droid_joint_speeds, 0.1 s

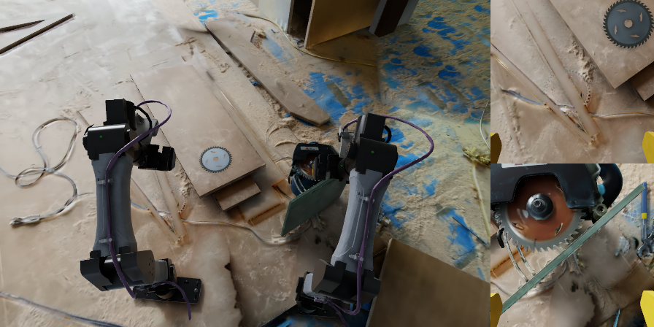R joints -12 81 104 -88 -5 -10, 275 -254 292, 42 0 -91, -1 -100 -1, 93. L joints 13 77 97 -84 5 12, 271 260 296, 45 1 -90, 0 -100 -1, 93. Camera -166 -29 956, 56 4 -83, 8 -100 1

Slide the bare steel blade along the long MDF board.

[0.22, 0.01, -0.17, 0.32, 0.19, 0.27, 0.11, -0.22, 0.06, -0.21, 0.39, -0.17, -0.21, 0.00]
